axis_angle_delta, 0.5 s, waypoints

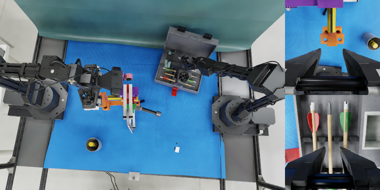R 187 -182 49, 6 27 -96, 97 -22 -1, 24. L -14 145 323, 1 -15 -99, -99 -10 1, 37. Camera -195 -21 1047, 25 1 -97, 8 -100 1

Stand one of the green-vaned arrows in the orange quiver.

right position: -0.4 -0.4 -0.8; rotation: -0.84 0.47 0.28 0.7; gripper: 2.3
left gripper: 3.8
